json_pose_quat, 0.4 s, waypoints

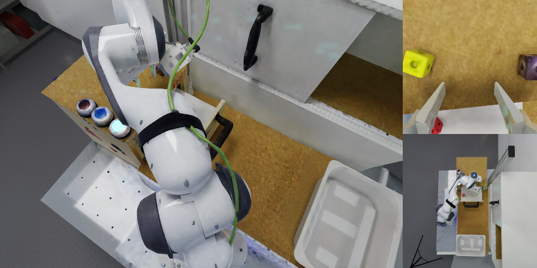R 340 461 299, 0 13 -99, 99 -12 -1, 66. Camera 4 24 926, 37 22 -90, 53 -85 1
{"arm": {"position": [0.340, 0.461, 0.299], "rotation": [0.047, -0.747, -0.662, -0.042], "gripper": 0.066}}

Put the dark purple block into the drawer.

{"arm": {"position": [0.438, 0.473, 0.305], "rotation": [0.060, -0.735, -0.672, -0.063]}}
